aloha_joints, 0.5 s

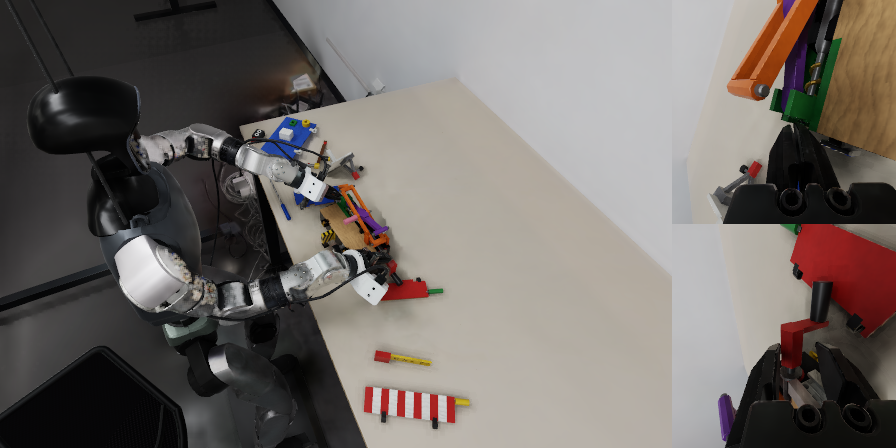R joints -26 7 -15 14 81 11 -38, 425 -120 45, 86 7 -51, -50 -5 -86, 27. L joints -50 49 -61 1 -17 32 -6, 406 85 61, 77 -33 -54, -63 -33 -70, 0. Camera 117 -545 792, 26 58 -77, 92 -40 0
[-0.874, 0.850, -1.068, 0.024, -0.297, 0.553, -0.108, 0.00, -0.461, 0.125, -0.265, 0.246, 1.417, 0.185, -0.665, 0.33]

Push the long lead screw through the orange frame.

[-0.874, 0.850, -1.068, 0.024, -0.297, 0.553, -0.108, 0.00, -0.397, 0.140, -0.252, 0.103, 1.425, 0.203, -0.737, 0.35]
